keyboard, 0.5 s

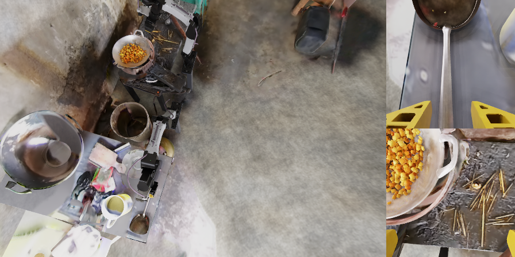R -289 1157 1032, -42 90 10, 23 0 97, 94. L -253 1185 -70, -19 71 -67, -97 -1 26, 34. Camera 1458, 0 97 25, 100 0 0

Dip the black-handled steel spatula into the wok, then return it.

L> r16 w9 k1
